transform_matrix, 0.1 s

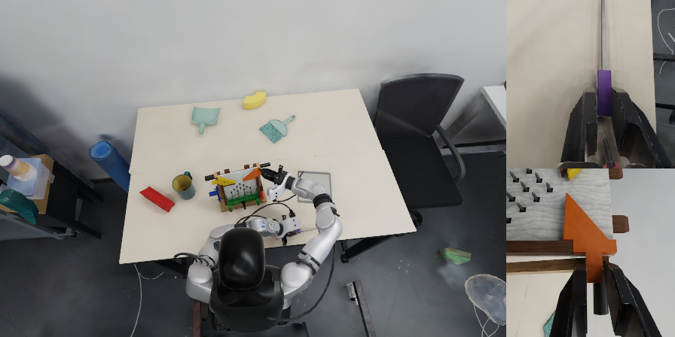R 399 -63 199, 52 84 -17, 24 5 97, 14. L 218 -193 14, 10 -69 -72, -99 -14 0, 12. Camera -85 -32 1110, 48 0 -88, -3 -100 -2
right matrix: -0.821 0.242 0.516 0.399 0.543 0.053 0.838 -0.063 0.176 0.969 -0.175 0.199; gripper: 0.014
left matrix: 0.106 -0.990 0.095 0.218 -0.714 -0.142 -0.685 -0.193 0.692 0.005 -0.722 0.014; gripper: 0.012

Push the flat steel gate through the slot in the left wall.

right matrix: -0.821 0.242 0.516 0.399 0.542 0.051 0.839 -0.063 0.177 0.969 -0.173 0.199; gripper: 0.000
left matrix: 0.108 -0.989 0.097 0.218 -0.714 -0.145 -0.685 -0.193 0.692 0.004 -0.722 0.014; gripper: 0.000
